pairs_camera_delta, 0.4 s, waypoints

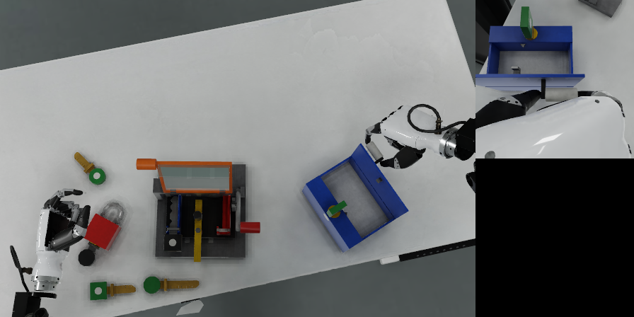R 274 -9 1172, -42 48 77, -53 -82 22, 44, tips -19 113 202, -18 179 219, -32 110 174, -53 115 167, -72 125 156. L -288 80 1107, 67 -67 -33, -52 -73 44, 27, tips 30 114 190, 33 177 200, 39 126 148, 60 131 142, 81 134 135. Camera 1276, 0 -25 -97

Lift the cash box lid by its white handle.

R: position x=+11 y=-8 z=+7 rotation rx=+1.0 ry=+0.9 rz=+0.1 grip=-44 thumb thumb_x=+0 thumb_y=-2 thumb_z=+1 index index_x=+0 index_y=+0 index_z=+0 middle middle_x=+0 middle_y=+0 middle_z=+0 | L: position x=+0 y=+0 z=+0 rotation rx=-0.1 ry=+0.0 rz=+0.0 grip=+4 thumb thumb_x=+0 thumb_y=+1 thumb_z=+0 index index_x=+0 index_y=-1 index_z=+0
